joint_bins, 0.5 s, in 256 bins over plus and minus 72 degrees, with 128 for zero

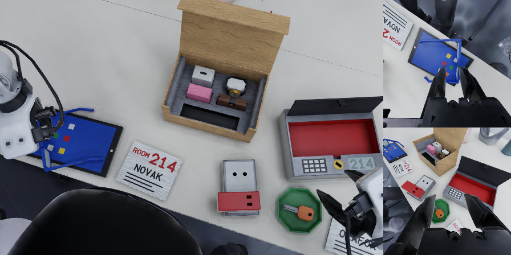R joints -112 -115 130 -13 72 -4 41, 248 -219 128, 49 61 -62, 78 -63 -1, 52. L joints -67 95 -77 18 -6 -66 -70, 176 277 70, -19 -17 -97, -57 82 -3, 21. Camera 96 -36 669, 29 10 -95, 33 -94 0

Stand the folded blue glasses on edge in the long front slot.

128 128 128 128 128 128 128 163 131 127 129 130 137 124 136 62
